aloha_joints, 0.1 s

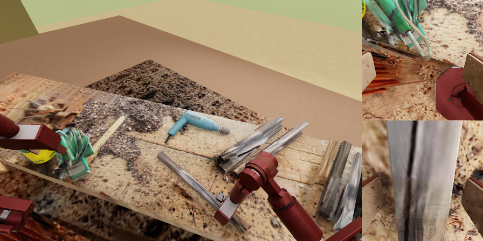R joints 136 -83 -127 -88 31 112 -6, 348 -172 17, 3 4 -100, 73 -68 0, 61. L joints 28 77 -68 -109 -37 139 -39, 447 417 270, 28 0 -96, -1 -100 0, 74. Base. Camera 129 0 728, 70 0 -71, 0 -100 1
[0.485, 1.346, -1.179, -1.905, -0.653, 2.418, -0.683, 1.00, 2.365, -1.454, -2.221, -1.529, 0.538, 1.955, -0.103, 0.83, 0.000, 0.000, 0.000]

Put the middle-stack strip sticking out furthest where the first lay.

[0.485, 1.346, -1.179, -1.905, -0.653, 2.418, -0.683, 1.00, 2.370, -1.456, -2.217, -1.540, 0.538, 1.977, -0.102, 0.83, 0.000, 0.000, 0.000]
